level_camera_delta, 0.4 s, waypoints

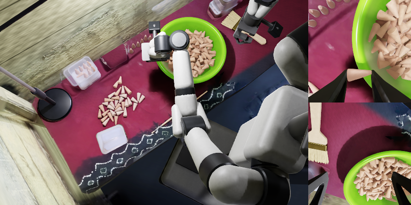R 350 969 541, 1 100 0, -45 1 -89, 89. L 20 1038 476, 6 97 25, 100 -7 3, 34. Camera 1168, 1 96 26, 100 -1 0

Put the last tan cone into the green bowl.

R500500500500500500500 L608511533505520506498
